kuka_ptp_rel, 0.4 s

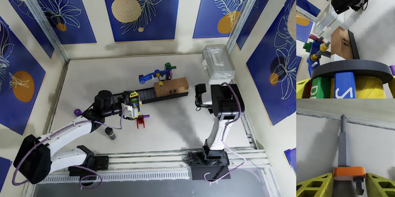R joints 0 107 42 -6 53 67, 311 -443 18, 18 -81 -56, -97 -23 1, 35. L joints -35 64 32 8 27 63, 244 44 194, 41 -83 -37, -70 -3 -71, 83. Camera -196 -23 941, 53 1 -85, -3 -100 -3

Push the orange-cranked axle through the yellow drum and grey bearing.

R: PTP_REL {A1 -0.44, A2 -10.25, A3 -3.50, A4 -4.32, A5 -4.86, A6 -7.60}
R: GRIP(23.7)
L: PTP_REL {A1 9.77, A2 -3.16, A3 -4.56, A4 3.41, A5 3.92, A6 5.73}
L: GRIP(72.5)
